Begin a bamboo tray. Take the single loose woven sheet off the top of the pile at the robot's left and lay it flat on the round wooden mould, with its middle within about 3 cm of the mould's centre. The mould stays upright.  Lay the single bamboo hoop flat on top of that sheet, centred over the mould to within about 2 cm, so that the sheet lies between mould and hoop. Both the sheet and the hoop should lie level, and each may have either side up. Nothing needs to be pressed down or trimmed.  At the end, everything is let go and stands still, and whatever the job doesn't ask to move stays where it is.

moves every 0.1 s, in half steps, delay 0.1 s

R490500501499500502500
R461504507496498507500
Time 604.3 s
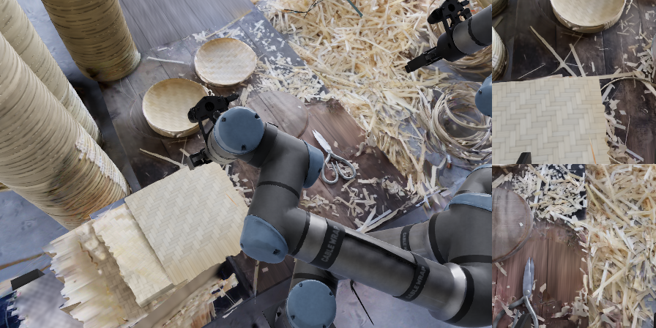C558 R623696456477588542588500548087 L488698384480588543588497547088

R415508515490494513500
R358516522484490521500
R299524527477486528500
R246536528469480538500
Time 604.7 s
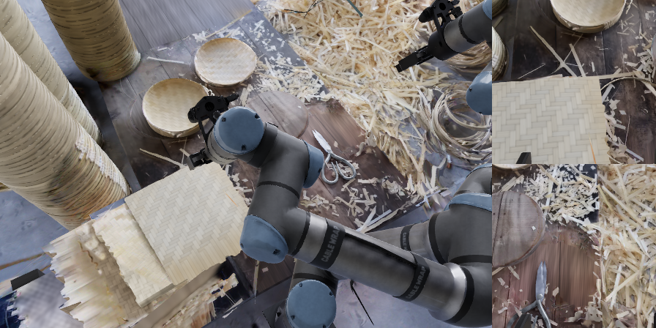C558 R615697458472588538587506550087 L488698384480588543588497547088

R288530523473484531500
R256542518468480535500
R224556509462478538500
R274548503469482530500
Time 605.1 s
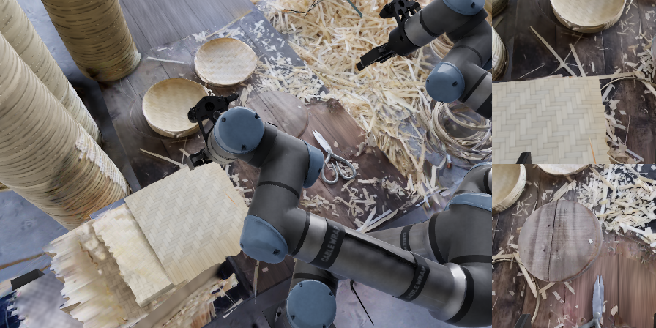C558 R587701461458587525581524554087 L488698384480588543588497547088

R239566492461478535500
R213584477455474538500
R267570479463478532500
R243590460457474535500
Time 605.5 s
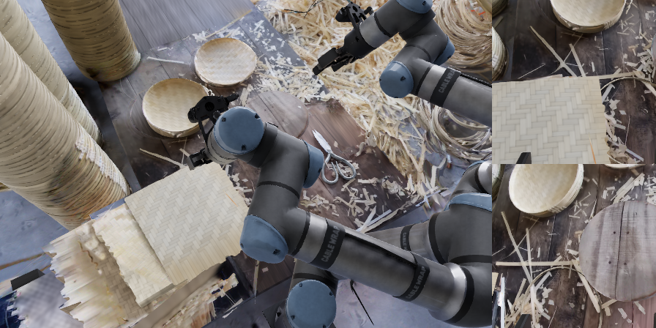C558 R556709461444582507571544556087 L488698384480588543588497547088

R236612442451468536500
R290592448460474530500
R280614428452470530500
R287632409448466530500
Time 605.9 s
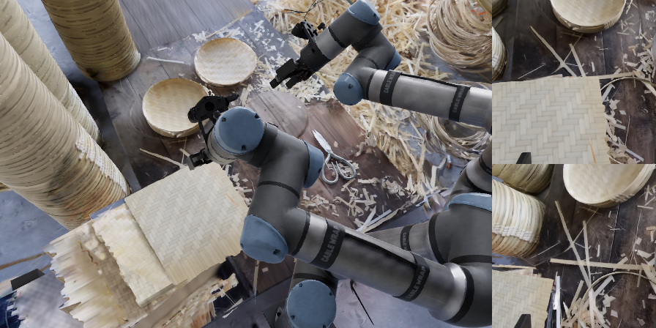C558 R526721455433573485557563553087 L488698384480588543588497547088

R333608424458472524500
R339626407454468524500
R356638394452466523500
R369654378449464524500
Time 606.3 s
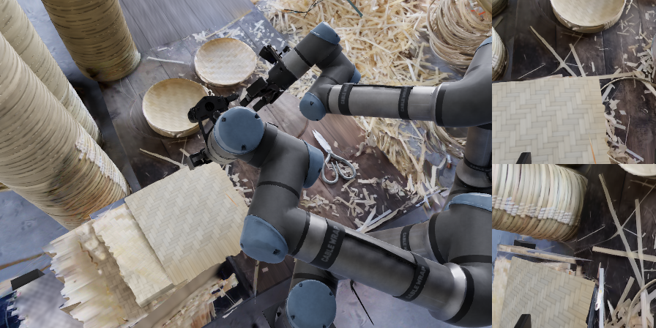C558 R503735446429560463542578546087 L488698384480588543588497547088

R388660370448462523500
R415656372451464520500
R443640384456466516500
R465616401464472514500
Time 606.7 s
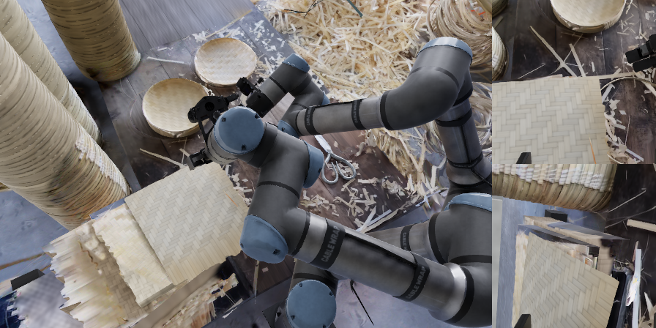C558 R489753431431543442528590533087 L488698384480588543588497547088

R480586426474478508500
R491556451483486506500
R495532472491492504500
R497518485495496501500
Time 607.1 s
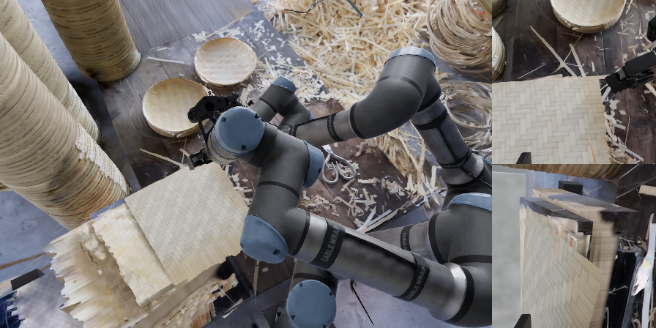C558 R486764421436532431522595524087 L488698384480588543588497547088

R500508493
R499504497
hold
hold
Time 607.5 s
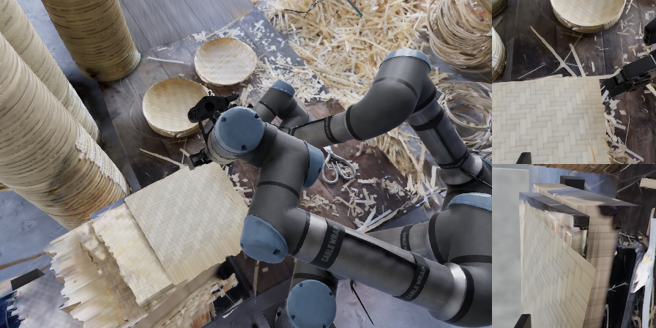C558 R486766420436531429521595523087 L488698384480588543588497547088

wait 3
R492502491500500500484
R483502481500500500484
R482502480500500500484
R476504474
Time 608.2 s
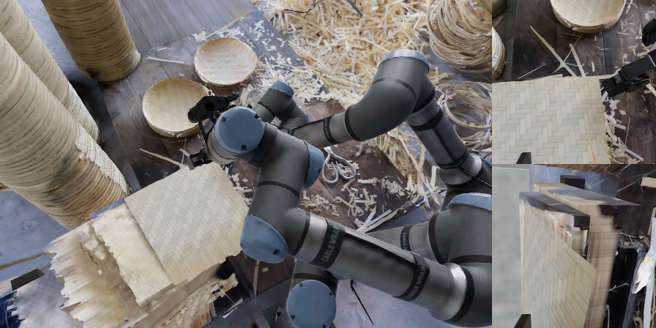C558 R485766419436531429521595523083 L488698384480588543588497547088

R473504471500500500477
R473504471500500500471
R473504471500500500470
R479502476500500500460
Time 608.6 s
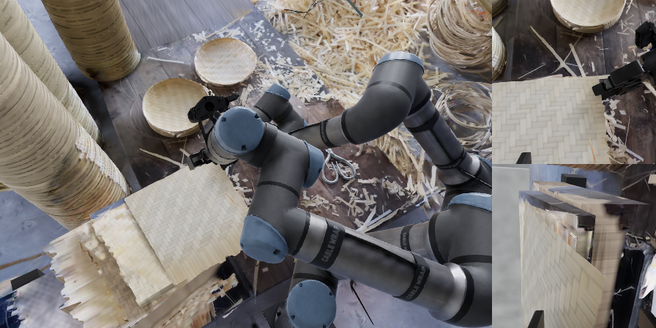C558 R482766416436531429521595523067 L488698384480588543588497547088

R483502481500500500460
R488502489500500500460
R492502493502500501460
R495500497502500501463
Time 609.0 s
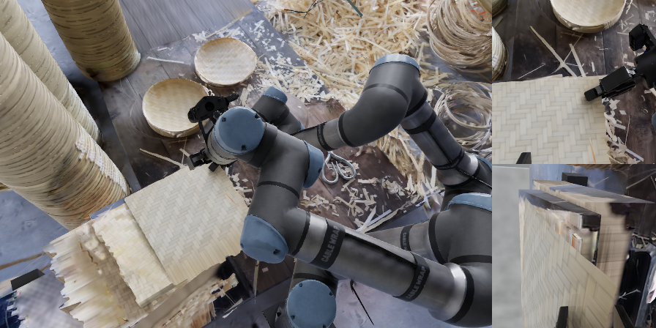C558 R480767413437531429521595522032 L488698384480588543588497547088

R498500499500500500472
R498500499500500500481
R500502500501500498483
R502482501501500498483
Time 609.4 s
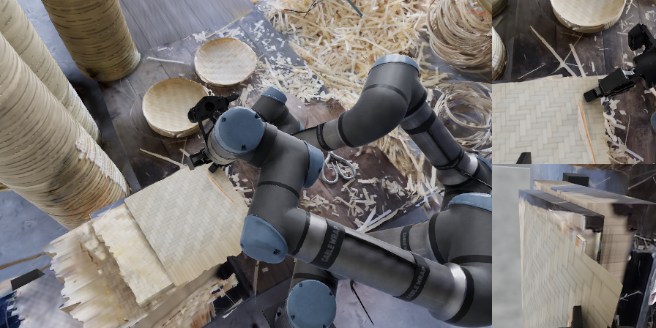C558 R479766413436530429520595523017 L488698384480588543588497547088

R503462502501500498483
R512426511
R518398520500502500484
R534382541500502500487
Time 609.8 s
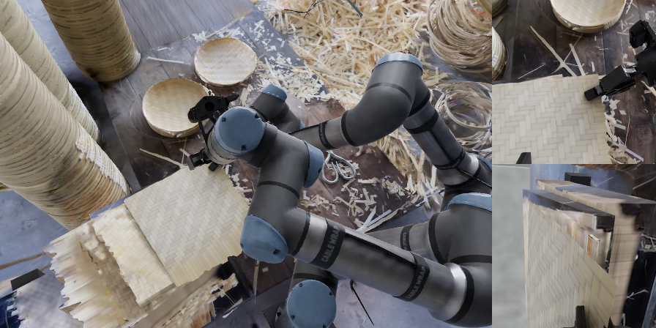C558 R479762413437531429521595523011 L488698384480588543588497547088

R548372558500502500490
R564374574500500500490
R574380587500500500490
R582384594
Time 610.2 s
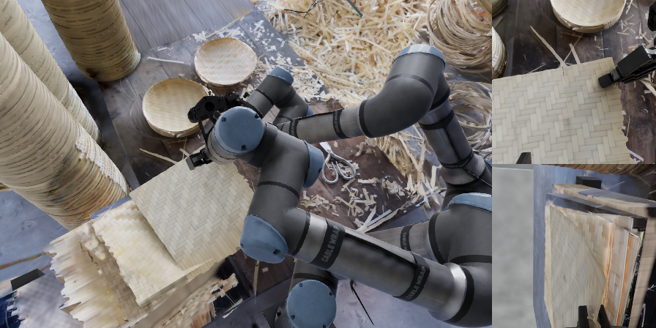C558 R484748419436531429521595523009 L488698384480588543588497547088

R586388598
R585392597
R581394595
R569410581
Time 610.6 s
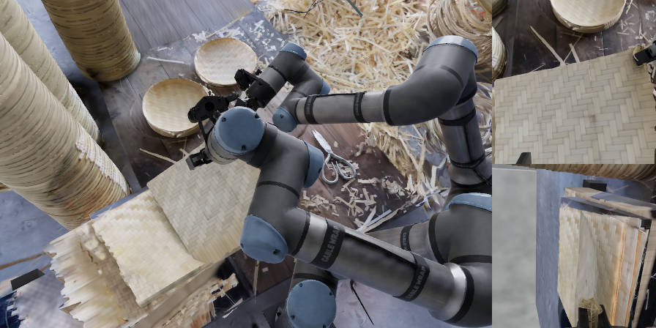C558 R494735431437531429521595523009 L488698384480588543588497547088

R559426566
R541448545
R526466527
R514480515
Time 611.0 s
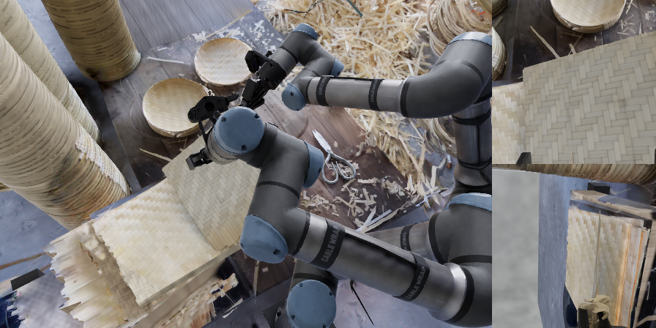C558 R501726439437531429521595523009 L488698384480588543588497547088

R508488509
R504492505
R503494502
R502496501
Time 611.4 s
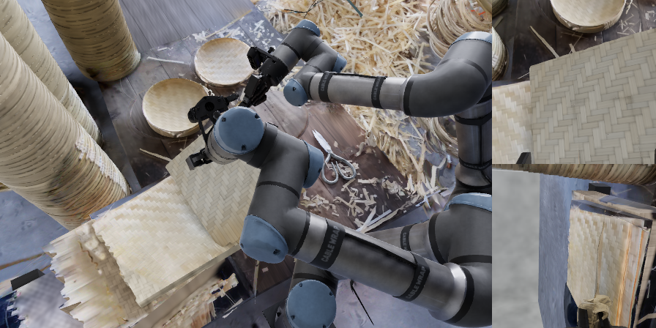C558 R502725440437531429521595523009 L488698384480588543588497547088

hold
hold
R508514526500504500490
R535548592499516502491
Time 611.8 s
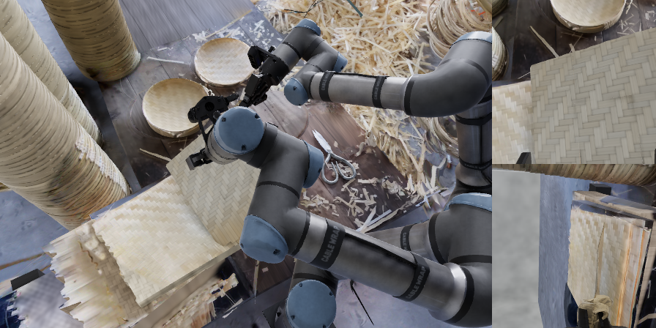C558 R502724441436531429521595523009 L488698384480588543588497547088

R579600682498530503491
R575596670497528501490
R630640739496542502490
R607612687497532501490
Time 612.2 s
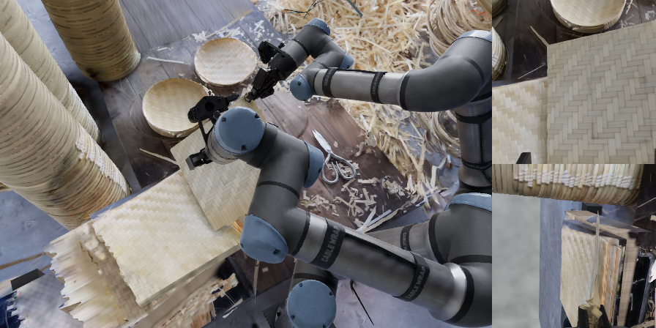C558 R508732456430530435522595521009 L488698384480588543588497547088

R665652739496544502491
R635620682496536502490
R692654720498546503491
R653620663498536503490
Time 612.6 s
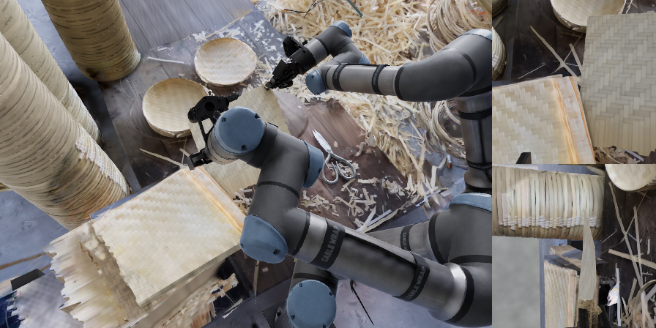C558 R525747482420528447524596516009 L488698384480588543588497547088

R698642681498542503491
R653608630496532502491
R672616630496534502491
R651600603496528502491
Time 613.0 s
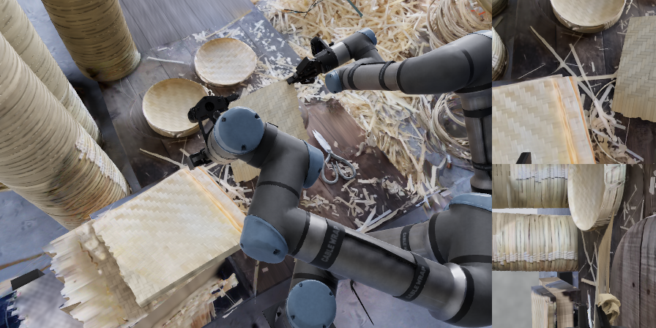C558 R545761503412527461524596511009 L488698384480588543588497547088

R614576575499520502491
R575552546499514502491
R542532524500508500491
R519518511
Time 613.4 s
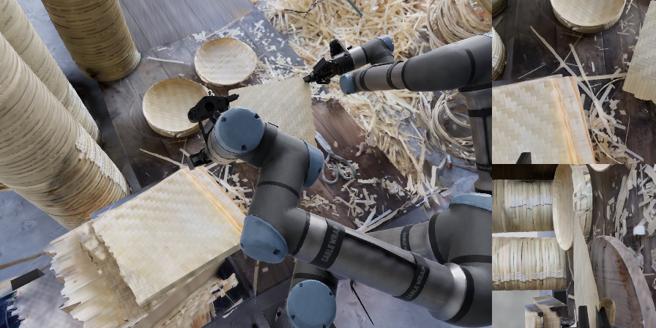C558 R560770514408526469524597509009 L488698384480588543588497547088

R510512503
R504510500
R503508499
R501506498
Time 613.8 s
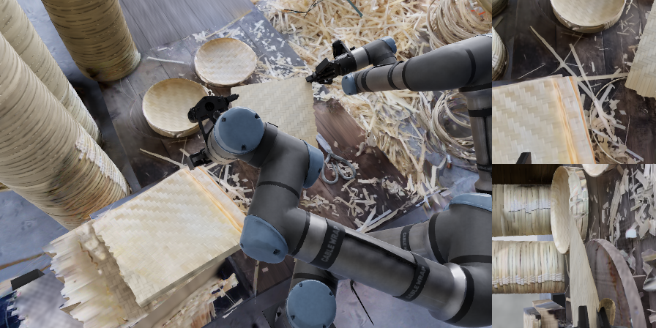C558 R562772515408526471524597508009 L488698384480588543588497547088

hold
hold
hold
hold
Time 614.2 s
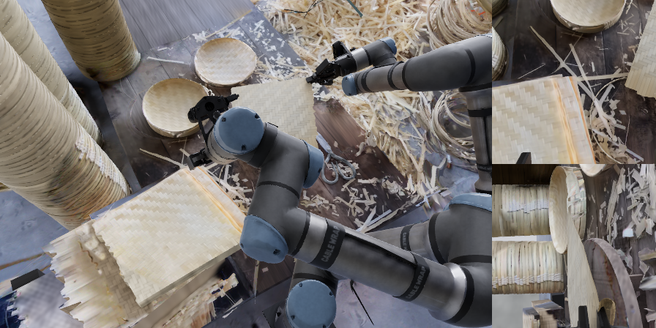C558 R562773514408526471525597508009 L488698384480588543588497547088

hold
R501508505
R507516511
R512524516
R515530522
R518534524
R520536525
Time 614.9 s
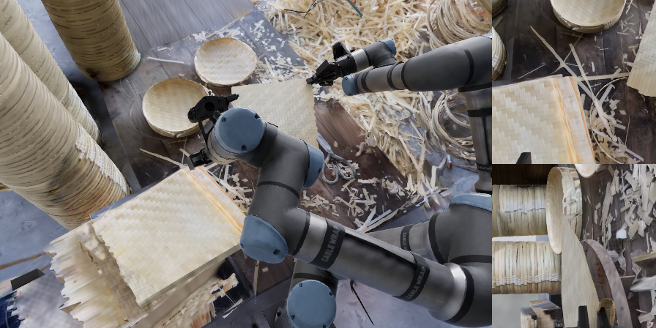C558 R563775516408526470525597508009 L488698384480588543588497547088

R516528521
R516530521
R517530522
R516528521
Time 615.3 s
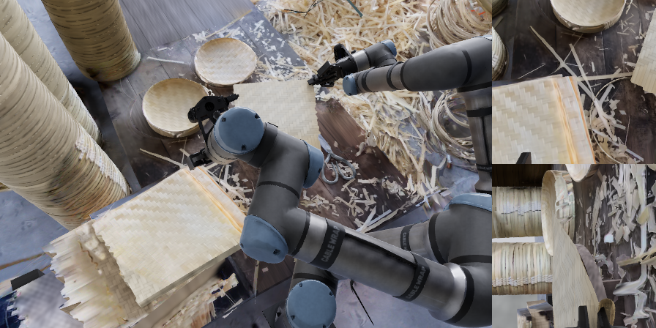C558 R565779518408526470525597508009 L488698384480588543588497547088

R513522517500500500540
R509516512500500500540
R505512507500500500540
R502508504500500500540
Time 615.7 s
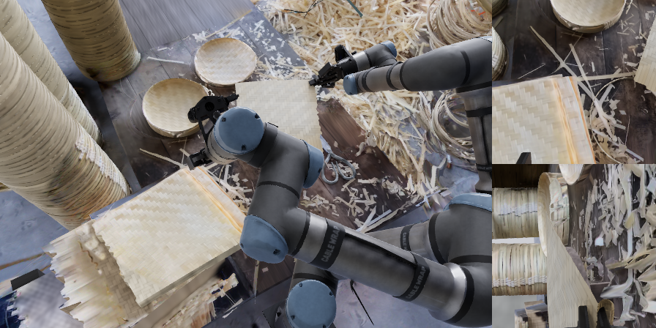C558 R567782520408526470525597508011 L488698384480588543588497547088

R502508504500500500535
R502506501500500500521
R513502505500500500506
R525496510
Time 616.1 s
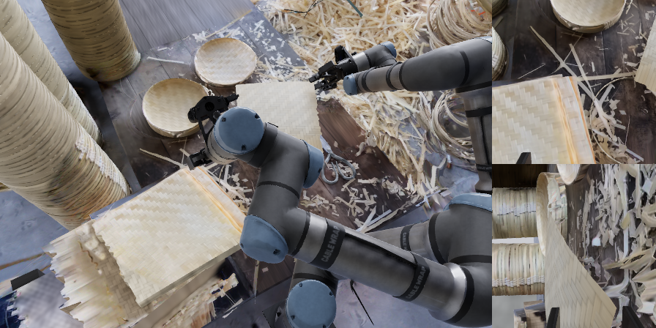C558 R567783520408526470525597508049 L488698384480588543588497547088

R534492513
R539486516
R557460521
R573436526
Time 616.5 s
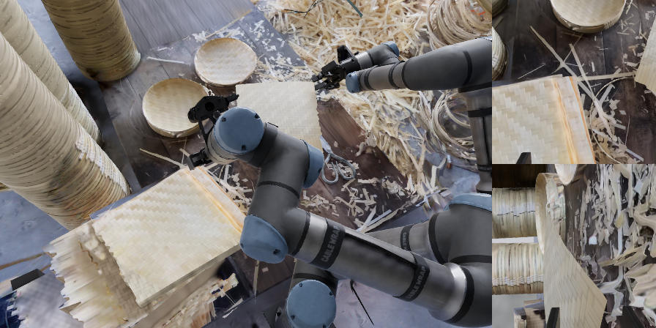C558 R570783521408526470525597507049 L488698384480588543588497547088

R573398526
R571368525
R556368519
R545378514
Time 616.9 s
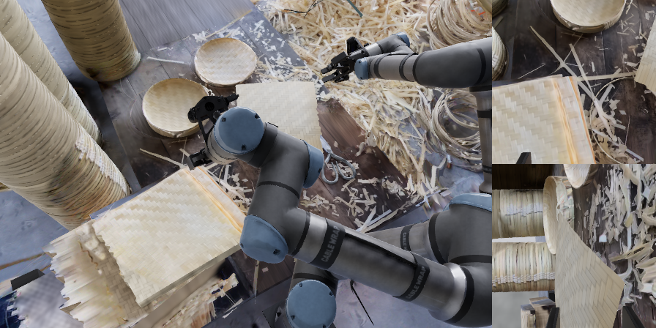C558 R578774524408526470525597507049 L488698384480588543588497547088

R531412511
R519442507
R510466506
R505482503
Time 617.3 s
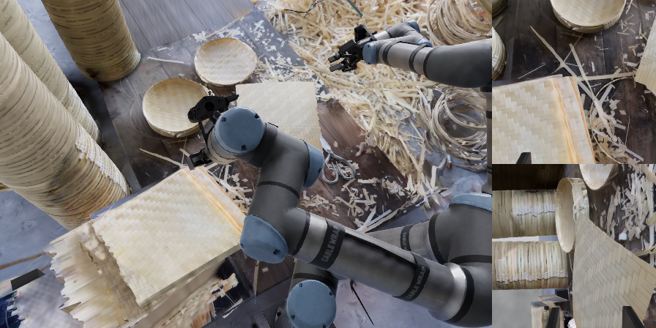C558 R582762525408526470525597507049 L488698384480588543588497547088

R502488504
R502492504
R502494504
R502496501
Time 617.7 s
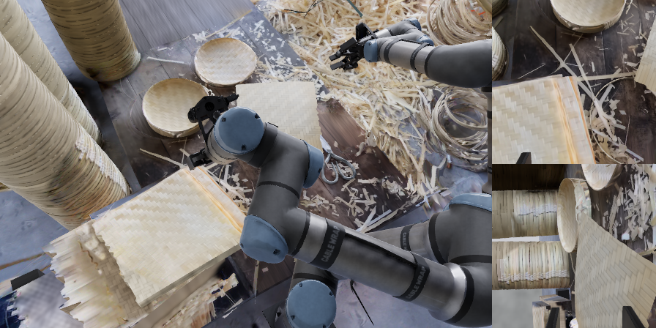C558 R583761526408526470525597507049 L488698384480588543588497547088

hold
hold
hold
hold
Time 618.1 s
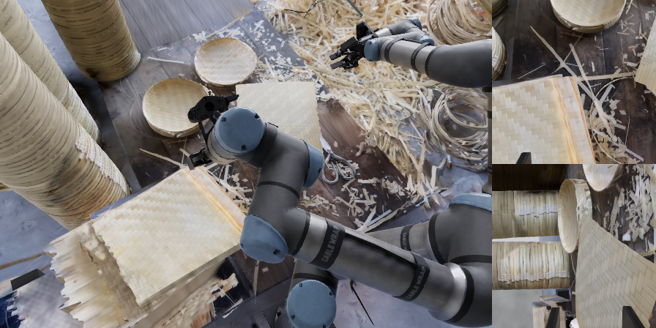C558 R583760526408526470525597508049 L488698384480588543588497547088

hold
L500508504498502499500
L498534520494510499500
L501574542488524497500
L507626571481538496500
L525678597475554495500
L552728618468568495500
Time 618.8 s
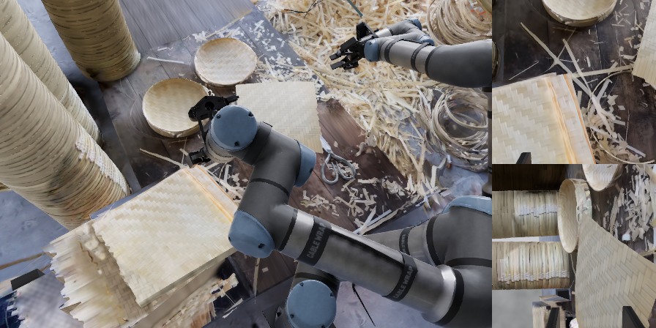C558 R583760526408526470525597508049 L488706389484590540592498540088

L551690596474556497500
L583718601469564498500
L618744596465572501500
L602698575472558500500
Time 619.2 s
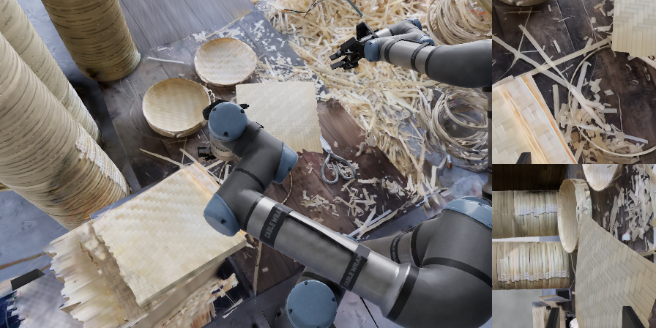C558 R583760526408526470525597508049 L494731402495595532599500515088

L635726566468566503500
L605666542477548503500
L636690532474558506500
L660706514471564506500
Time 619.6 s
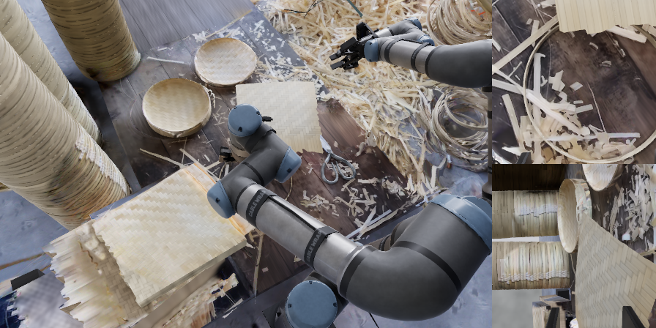C558 R583760526408526470525597508049 L508756410502598520599501490088

L635668506476554505500
L647674490475558507500
L641664475477556508500
L633650466479552509500
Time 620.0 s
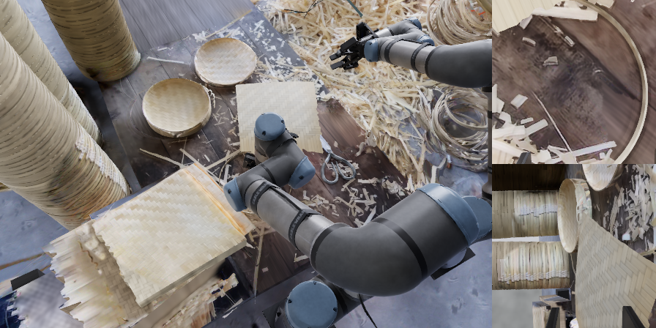C558 R583760526408526470525597508049 L525777412503600509594501466088

L610620466482542508500
L573582473487528506500
L545548482494518503500
L522526490496510502500
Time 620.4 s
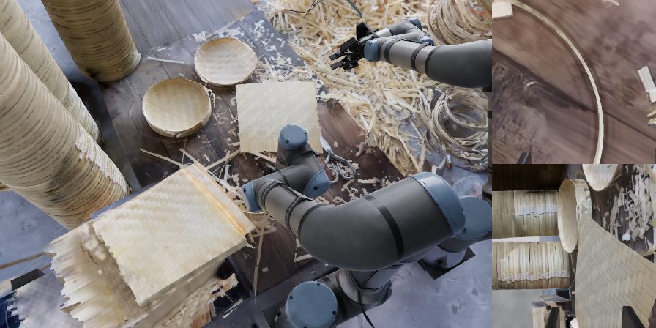C558 R583760526408526470525597508049 L539792408501600501586500450088

L510512494
L505506496
L503504499
hold
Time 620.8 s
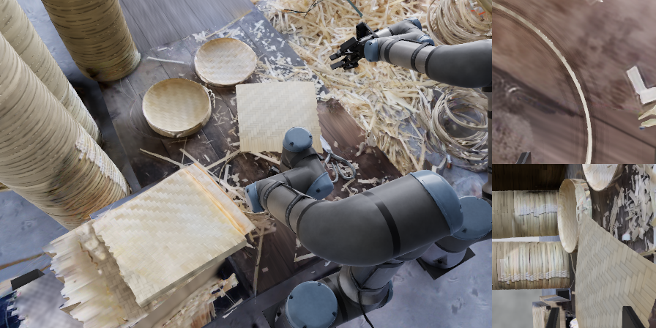C558 R583760526408526470525597508049 L541795407500600500585500447088

hold
hold
hold
hold
L499506502500498500482
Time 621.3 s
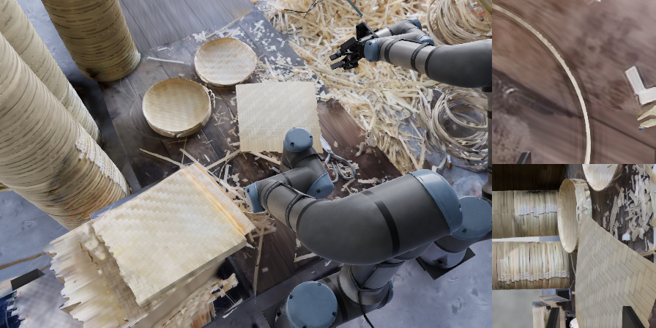C558 R583760526408526470525597508049 L541795407500600500584500446088

L499512502500498500482
L501520503500498500466
L501526503500500500467
L502528501500500500465
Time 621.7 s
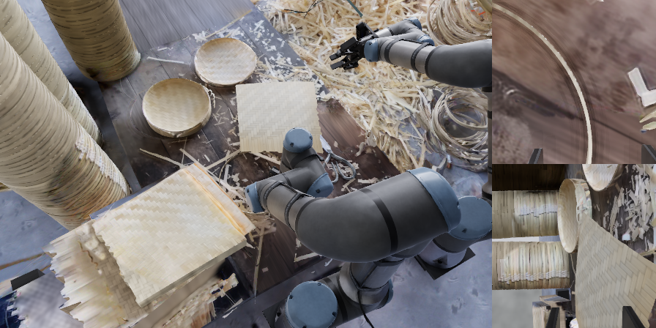C558 R583760526408526470525597508049 L541796408500600500585500447071

L502528501500500500469
L500524500500500500469
L500522500500500500470
L502516501500500500480
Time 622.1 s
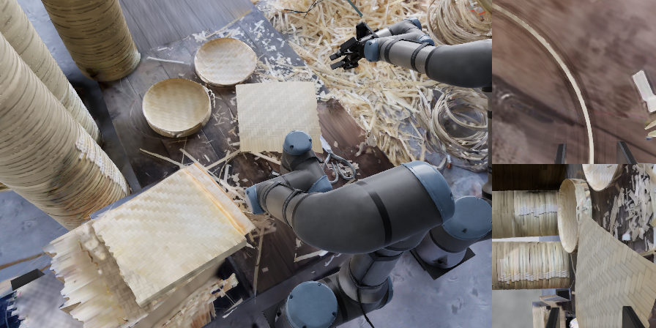C558 R583760526408526470525597508049 L541799408500600500585500447039

L502512501500500500483
L502508501500500500495
L502504501
L500502500500500500480
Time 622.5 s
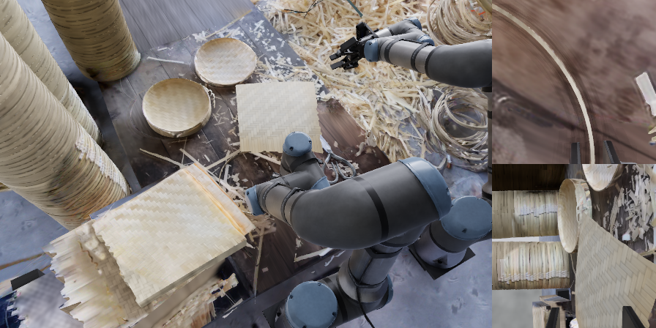C558 R583760526408526470525597508049 L541801408500600500585500447020

L499502497500500500480
L499500497500500500480
hold
L498500499500500500495
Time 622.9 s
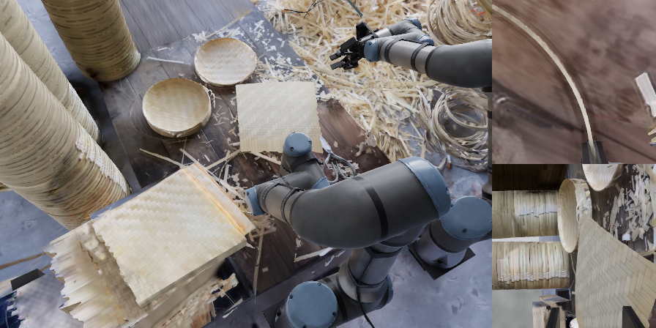C558 R583760526408526470525597508049 L541801408500600500585500447004

hold
L497486485
L497472468
L498466460
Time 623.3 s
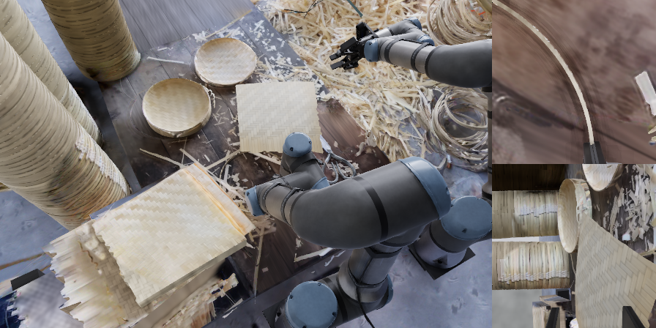C558 R583760526408526470525597508049 L541801407500600500585500447002

L499466453
L499470453
L499472453
L498474455
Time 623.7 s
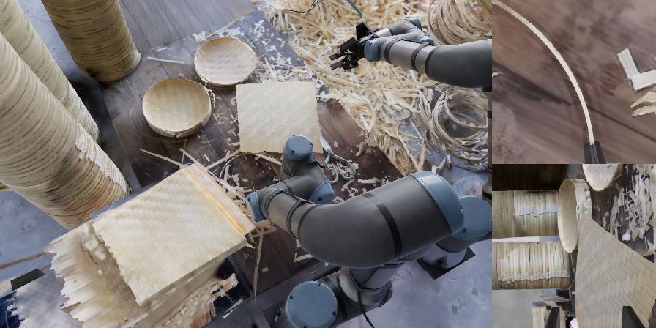C558 R583760526408526470525597508049 L541797402500600500585500447002

L498478460
L498478460
L498478460
L499476458
